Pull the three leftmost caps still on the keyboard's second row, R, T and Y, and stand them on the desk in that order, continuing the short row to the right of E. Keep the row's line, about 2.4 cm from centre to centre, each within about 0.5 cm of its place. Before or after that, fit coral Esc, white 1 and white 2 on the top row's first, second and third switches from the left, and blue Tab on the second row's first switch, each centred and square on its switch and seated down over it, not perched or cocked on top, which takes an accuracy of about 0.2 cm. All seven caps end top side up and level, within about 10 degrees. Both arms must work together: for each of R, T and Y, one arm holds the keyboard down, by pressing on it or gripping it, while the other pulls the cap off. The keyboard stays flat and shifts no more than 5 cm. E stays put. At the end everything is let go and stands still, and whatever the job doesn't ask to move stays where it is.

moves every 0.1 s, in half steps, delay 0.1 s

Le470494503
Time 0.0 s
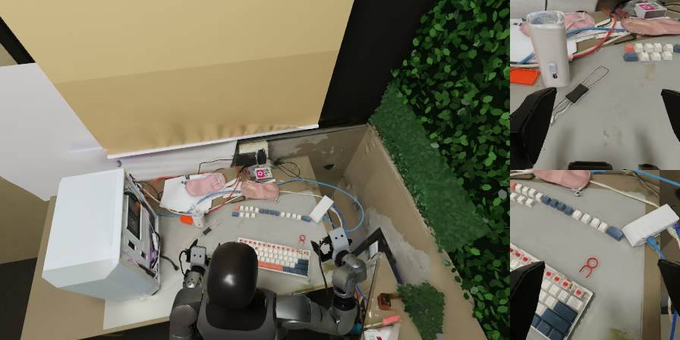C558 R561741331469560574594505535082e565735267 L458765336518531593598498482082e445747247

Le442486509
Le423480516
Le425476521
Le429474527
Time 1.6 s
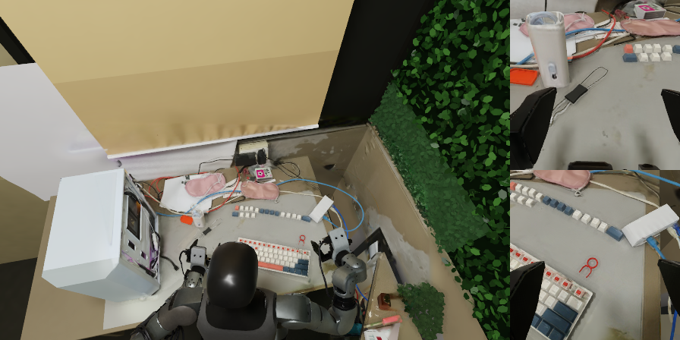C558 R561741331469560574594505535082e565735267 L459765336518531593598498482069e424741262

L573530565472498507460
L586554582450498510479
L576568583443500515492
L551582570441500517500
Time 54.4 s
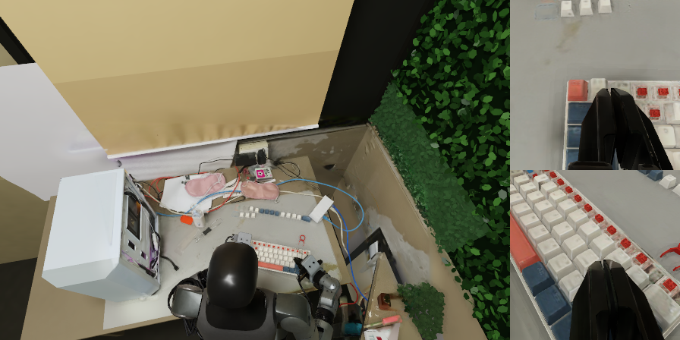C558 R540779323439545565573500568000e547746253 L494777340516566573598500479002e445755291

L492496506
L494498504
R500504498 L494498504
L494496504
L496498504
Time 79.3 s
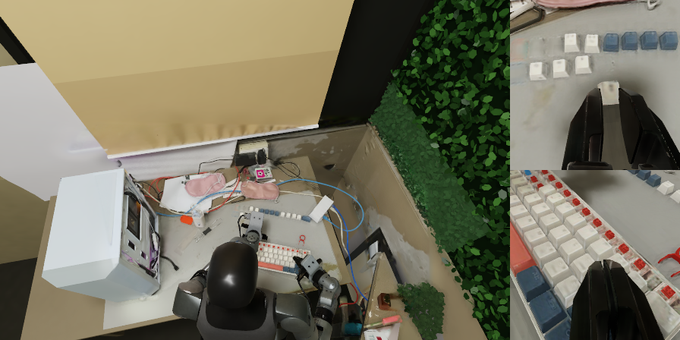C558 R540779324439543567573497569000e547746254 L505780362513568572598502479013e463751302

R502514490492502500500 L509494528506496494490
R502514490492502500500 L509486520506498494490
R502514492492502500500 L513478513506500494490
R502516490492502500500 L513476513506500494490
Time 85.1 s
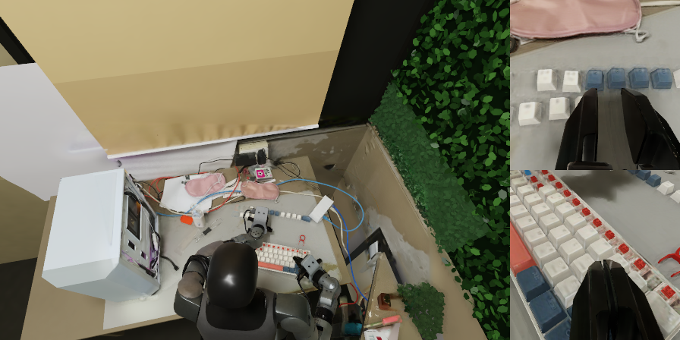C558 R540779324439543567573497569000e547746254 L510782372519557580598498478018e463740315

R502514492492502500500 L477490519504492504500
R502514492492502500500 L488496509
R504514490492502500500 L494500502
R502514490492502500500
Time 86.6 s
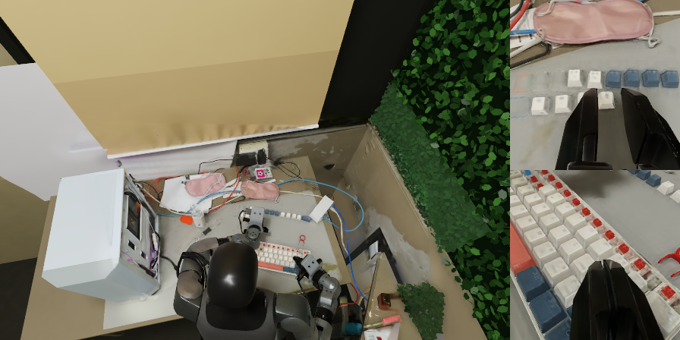C558 R540779324439543567573497569000e547746254 L509773362517558580598501479018e457738317

R504516490492502500500 L539492344486510501500
R504516490492502500500 L528516365488508503500
R502514492492502500500 L521522387494508500500
R502514490492502500500 L507528426
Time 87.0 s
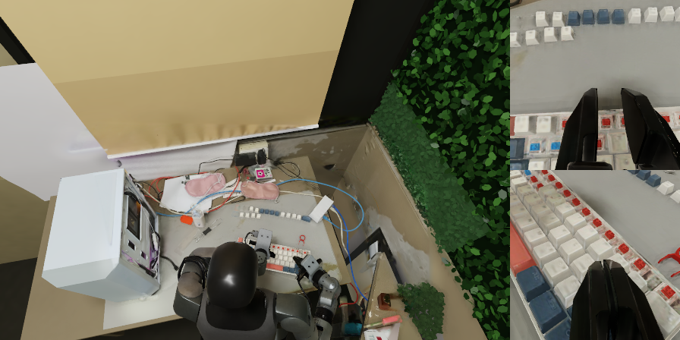C558 R540779324439542567573497569000e547746254 L513775336519565574597501474018e458743312

R502514490492502500500 L506526446498504498500
R502514492492502500500 L503516472
R502514490492502500500 L503506486
R502514490492502500500 L506500492
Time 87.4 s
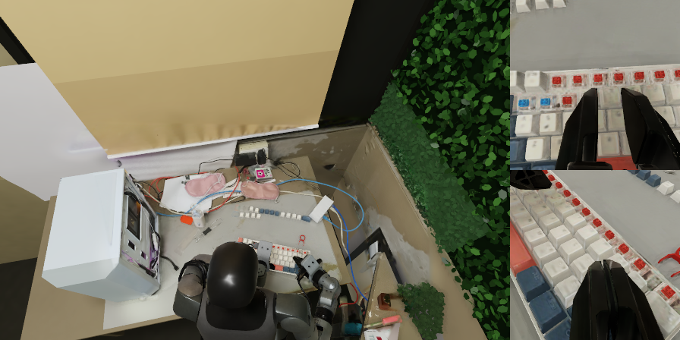C558 R540779324439542567573497569000e547746254 L513778332519565573596501473018e458746309

R502514492492502500500 L506500494
R502516490492502500500 L506500494
R502516490492502500500 L506500494
R502514492492502500500 L504500494
R502514492492502500500 L502498496
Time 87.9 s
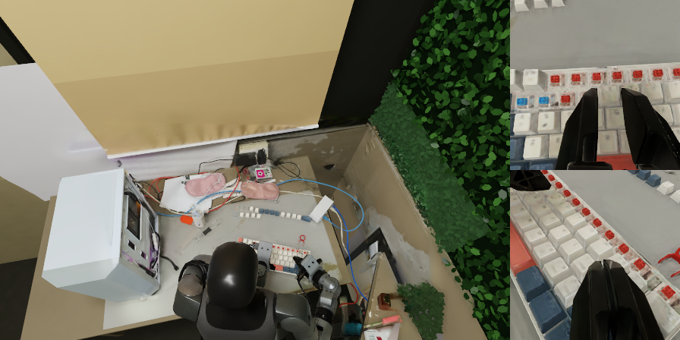C558 R540779324439542567573497569000e547746254 L513778332520565573596501473018e458746309

R502514492492502500500
R502514492492502500500
R502514490492502498500
R502514490492502500500
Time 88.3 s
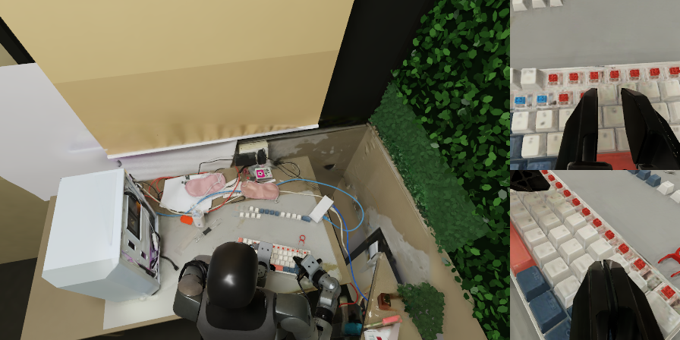C558 R540779324439543567573497569000e547746254 L513778331521565573596500473018e458746309

R504514490492502500500
R504516490492502500500
R502514490492502500500
R502514490492500500500 L498506502
R502514492492500500500 L494512506
R502514490492502500500 L492516506
R502514490492502500500 L492518504
R502514492492502498500 L494518500
R502516490492502500500 L492518500
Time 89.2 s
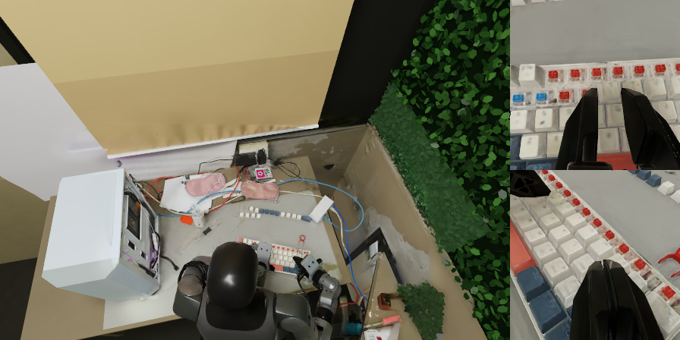C558 R540779324438543566572497569000e547746254 L513780331521565573596499473018e457747308

R504516490492502500500 L494514502
R504516490492502500500 L494512500e494508490
R504514490492502498500 L494510500498500504482e496508490
R502514492492502500500 L494510500498500504482
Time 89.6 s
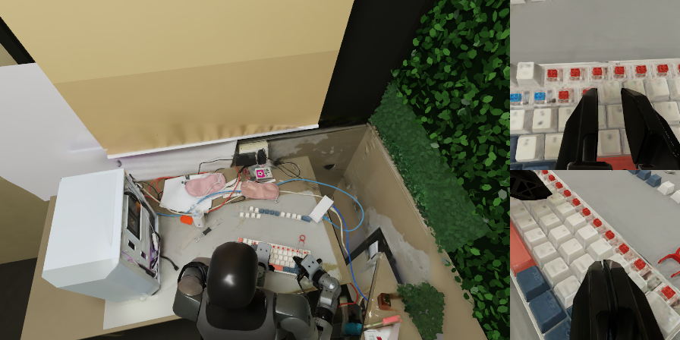C558 R540779324438542566572497569000e547746254 L513780332522564573596498473013e457748307

R502514492492502500500 L492510498498500504487
R504516490492502500500 L492510498498500504487
R502514490492502500500 L494508498498500504487
R502514492492502500500 L494508498
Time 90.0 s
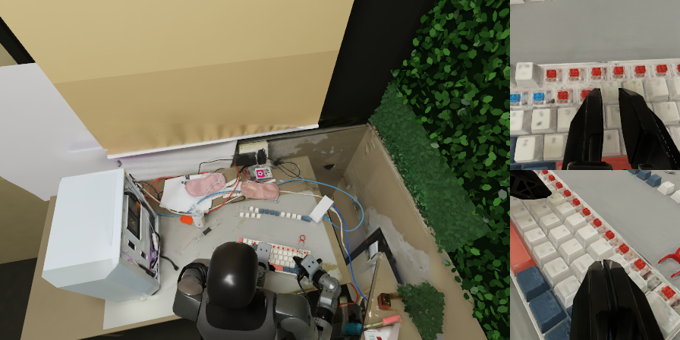C558 R540779324439543566573497569000e547746254 L513780332522564574596498473013e457748307

R502514492492502498500 L494508498
R504514490492502500500 L496508498
R504514490492502500500 L496506498
R504516490492502500500 L496506498
R502514492492502500500 L496506498
R502514490492502500500 L496506498
R502514490492502498500 L496506498
R502514490492502498500 L496506498
R504516490492502500500 L496506498
R504516490492502500500 L496506498
R504516490492502500500 L496506498
R502514490492502500500 L496506498
R502514490492502500500 L500498500
R502514490492502500500 L504492502
R502514490492502500500 L504488504
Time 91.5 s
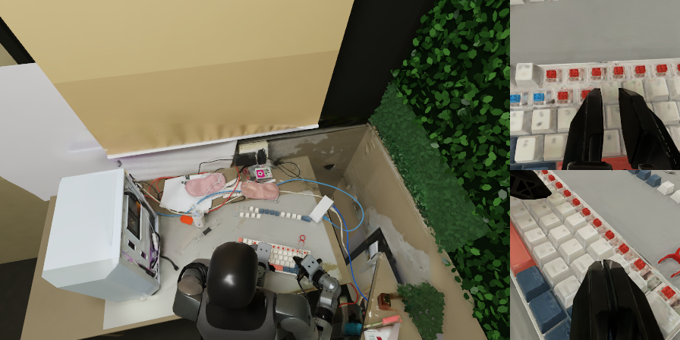C558 R540779324439543566572497569000e547746254 L513780332521565573596499472013e457748307

R502514490492502500500 L506482506
R502514490492502500500 L506476506
R504516490492502500500 L506468506
R504516490492502500500 L507464524
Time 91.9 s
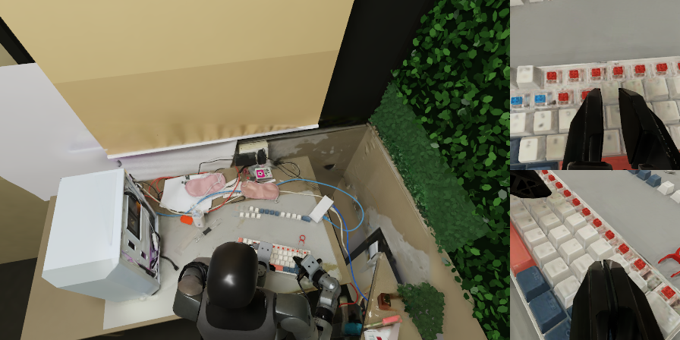C558 R540779324439542566572497569000e547746254 L513778332520566572596502472013e458747309

R502514490492502500500 L510464540e505488514
R502514490492502500500 L505468572e497478522
R502514490492502500500 L499468598502496496490
R502514490492502500500 L491482619502494496490
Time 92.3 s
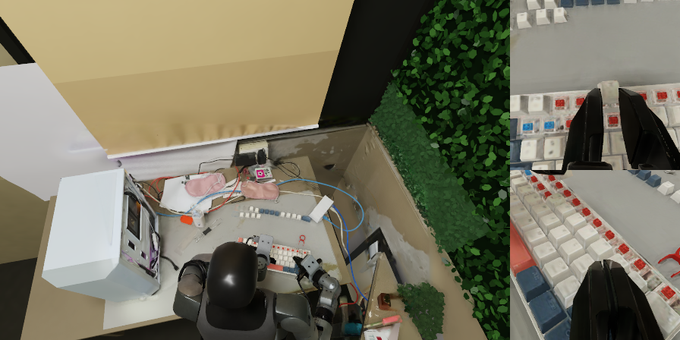C558 R540779324439542566572497569000e547746254 L512775344519566573596502473013e457743312

R502514490492502500500 L490496623500492494490
R502516490492502500500 L493512608500490496490
R504516490492502500500 L498516594502490496490
R502514490492502500500 L507512566502494496490
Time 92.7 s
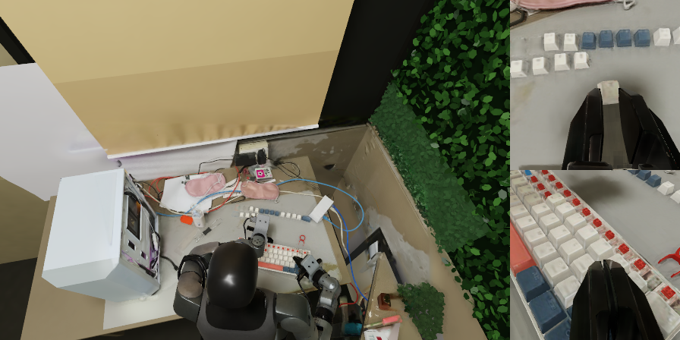C558 R540779324439542566572497569000e547746254 L511779360516567573597502477013e458740315

R502514490492502500500 L508504550504496496490
R502514490492502500500 L507494530504498496490
R502516490492502500500 L509486520504498494490
R502514490492502500500 L511480514506500494490
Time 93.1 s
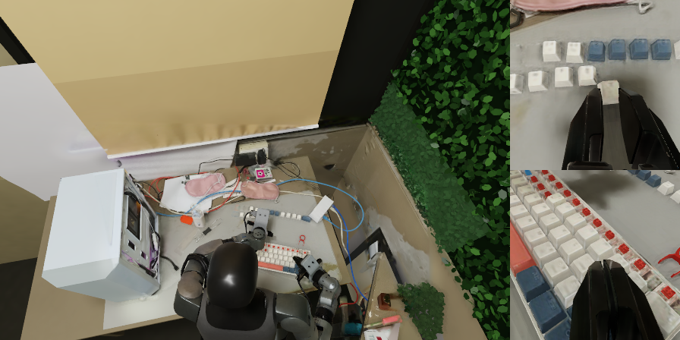C558 R540779324439542566572497569000e547746254 L510782364514568572598502478013e461739316

R502514490492502500500 L511478512506500494490
R502514490492502500500 L513478511506500494490
R502516490492502500500 L513478511506500496490
R502514490492502500500 L508482508506500496490
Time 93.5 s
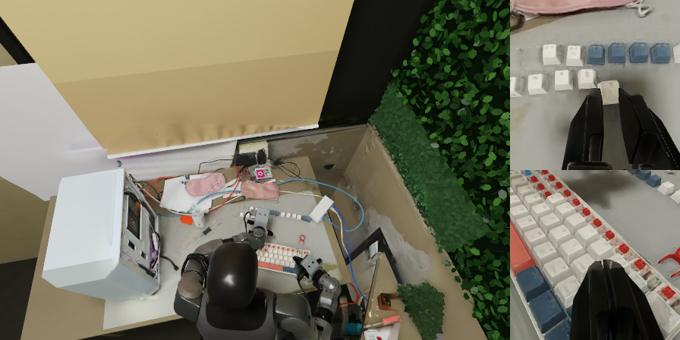C558 R540779324439542566572497569000e547746254 L511780365516567573598501479013e461738316

R502514490492502500500 L504490504
R502514490492502500500 L502494502
R504516490492502500500
R502516490492502500500
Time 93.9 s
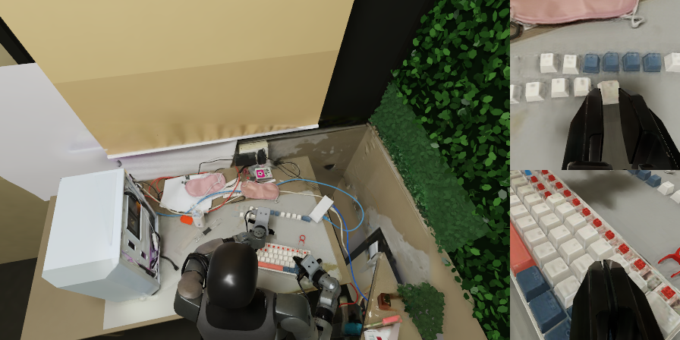C558 R540779324438542566572497569000e547746254 L512779365517566574598500478013e462738316

R502514490492502500500
R502514490492502500500
R502514490492502500500 L502506510
R502514490492502500500 L503512520
R502514490492502500500 L499520526
R502514490492502500500 L501522524
R502516490492502500500 L501522518
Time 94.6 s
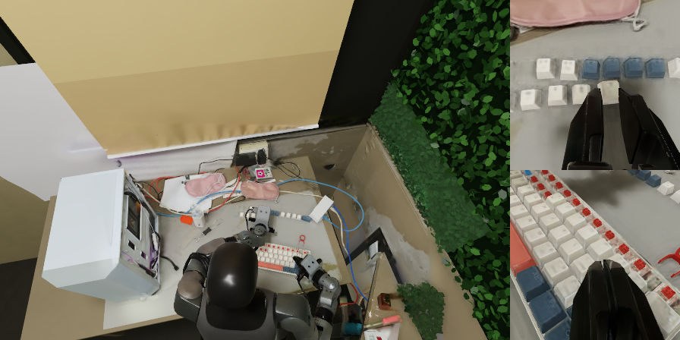C558 R540779324438542566572497569000e547746254 L513782369517566573598499478013e464738316

R502516490492502500500 L499522514
R504514490492502500500 L496518508
R502514490492502500500 L498514504
R502514490492502500500 L498510500
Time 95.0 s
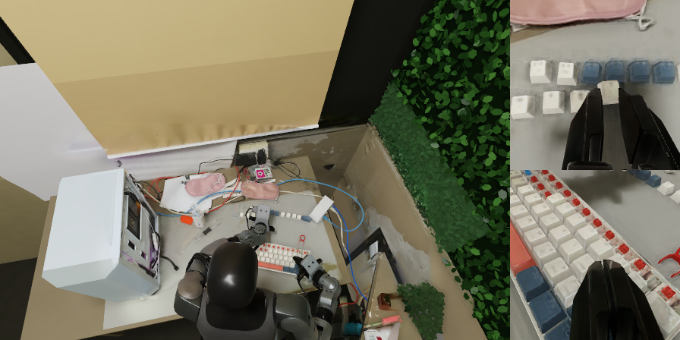C558 R540779324438542566572497569000e547746254 L513785371516565574598499479013e467738315

R502514490492502500500 L500508498
R502514490492502500500 L498508498498500502514
R502514490492502500500 L498508498498500502505
R502516490492502500500 L500506496
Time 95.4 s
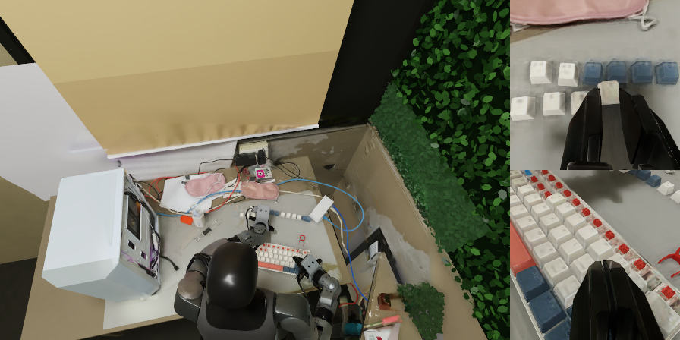C558 R540779324438542566572497569000e547746254 L513785371516566574598499479021e467738315

R502516490492502500500 L502504496
R502514490492502500500 L502504496
R502514490492502500500 L500504498
R502514492492502500500
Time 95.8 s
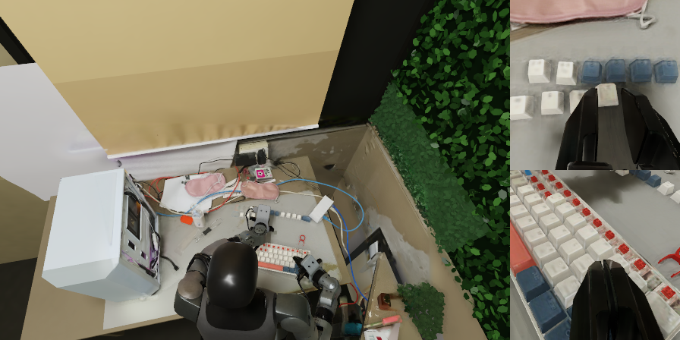C558 R540779324439542566572497569000e547746254 L513785370516566574598500479018e467738315

R504514490492502500500 L500498502502500500500
R502514490492502500500 L502494504504500500500
R502514492492502500500 L502486510512500497500
R502514490492502500500 L503478516516500497500
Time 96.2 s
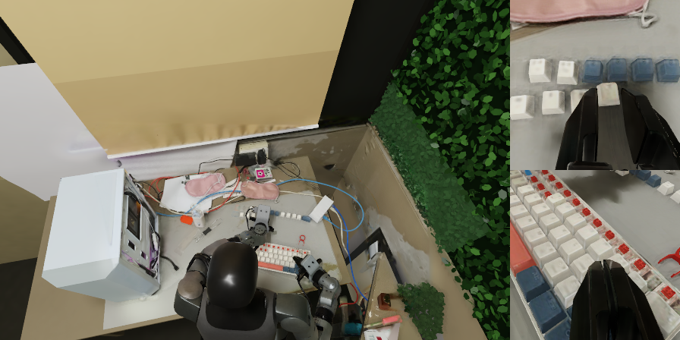C558 R540779324439542566572497569000e547746254 L513785371516564575598500479018e467738315

R502514490492502500500 L505472520520500495500
R502514490492502500500 L503472520520500497500
R502516490492502500500 L503478514516500497500
R502516490492502500500 L500488508508502500500
